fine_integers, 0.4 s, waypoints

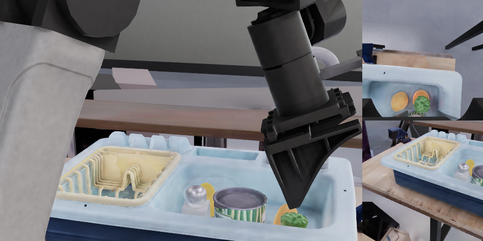R 339 -209 106, 2 -37 -93, -100 -8 1, 45. Camera -256 -242 356, 93 26 -28, 27 -96 0
33914,-20905,10618,20958,-19303,3930,4523

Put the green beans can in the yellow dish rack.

33762,-14952,11898,25423,-14347,4494,4575
